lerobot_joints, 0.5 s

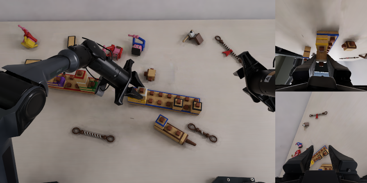R joints -5 65 -46 -2 41 62, 291 -296 198, 56 1 -83, -70 -52 -49, 47. L joints -25 125 -81 -55 58 -69, 327 -5 75, -17 -66 -73, 97 -23 -2, 31. Camera -4 8 698, 47 -1 -88, -2 -100 0
{"right_j1.pos": -5.3, "right_j2.pos": 65.4, "right_j3.pos": -45.6, "right_j4.pos": -2.0, "right_j5.pos": 41.0, "right_j6.pos": 62.2, "right_grip.pos": 47, "left_j1.pos": -25.1, "left_j2.pos": 124.9, "left_j3.pos": -80.6, "left_j4.pos": -54.8, "left_j5.pos": 58.3, "left_j6.pos": -68.8, "left_grip.pos": 31}

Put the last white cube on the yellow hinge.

{"right_j1.pos": -5.3, "right_j2.pos": 65.4, "right_j3.pos": -45.6, "right_j4.pos": -2.0, "right_j5.pos": 41.0, "right_j6.pos": 62.2, "right_grip.pos": 48, "left_j1.pos": -26.5, "left_j2.pos": 123.4, "left_j3.pos": -80.6, "left_j4.pos": -51.2, "left_j5.pos": 56.4, "left_j6.pos": -71.9, "left_grip.pos": 0}
